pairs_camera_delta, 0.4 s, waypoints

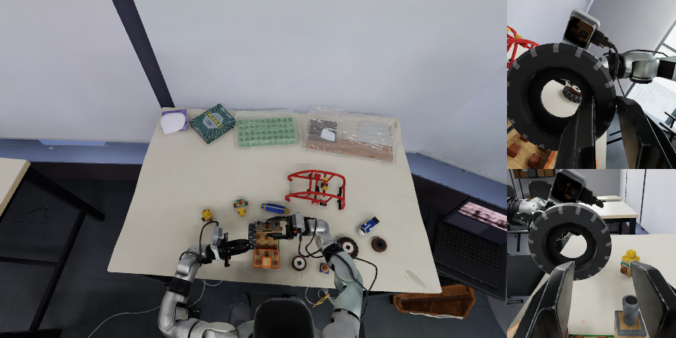R 52 195 883, -100 -5 -8, 0 -86 51, 42. L -18 241 840, 98 -21 -7, 5 52 -85, 16. Camera 1021, 0 -48 -88

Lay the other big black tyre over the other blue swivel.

R: position x=-42 y=-1 z=+4 rotation rx=-0.3 ry=+1.8 rz=-1.5 grip=-1 | L: position x=+0 y=+0 z=+0 rotation rx=+0.2 ry=+0.0 rz=-0.1 grip=-16
